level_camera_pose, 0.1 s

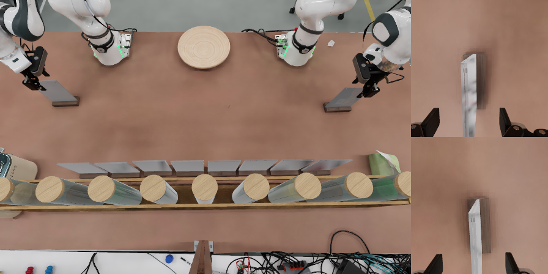R -733 866 591, 0 100 0, 2 0 -100, 74. L 686 870 556, 1 100 -1, -2 1 100, 72. Camera 1046, 0 94 35, 100 0 0
R317716398500600500502500400074 L671717389501600499498501600072

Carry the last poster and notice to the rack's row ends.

R315717396500600500505500400032 L672717388500600500497500600030
